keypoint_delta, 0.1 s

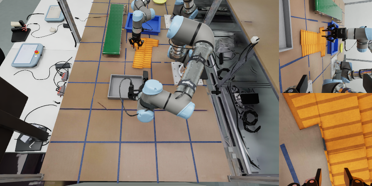R 9 950 1022, 1 100 -1, 96 -1 -28, 40. L 60 716 515, 0 34 94, 0 -94 34, 88. Camera 1027, 4 87 49, 100 -4 0

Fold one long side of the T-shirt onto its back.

R501531512502500492497500512 L500500500500500500500500500
